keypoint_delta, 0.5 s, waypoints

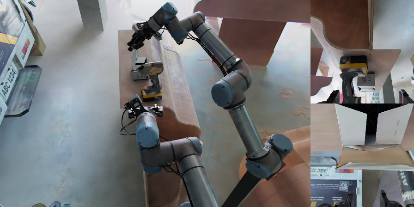R -132 810 1095, -72 69 -8, 11 0 -99, 42. L -37 829 678, -6 53 84, -100 0 -7, 88. Camera 1272, 1 77 64, 100 -1 0

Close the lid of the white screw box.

R499507502501500495500500504
